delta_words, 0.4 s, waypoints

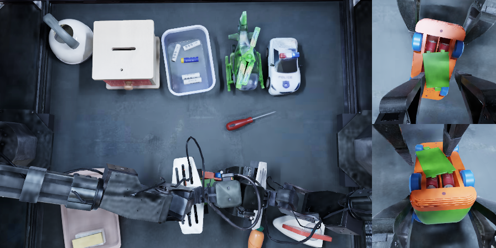R 60 703 -81, -82 55 14, 17 0 99, 60. L 10 664 -86, 33 94 -1, 12 -5 -99, 43. Camera 749, -4 99 11, 100 4 0

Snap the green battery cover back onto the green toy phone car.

R close 41 L left 1 up 4 close 13
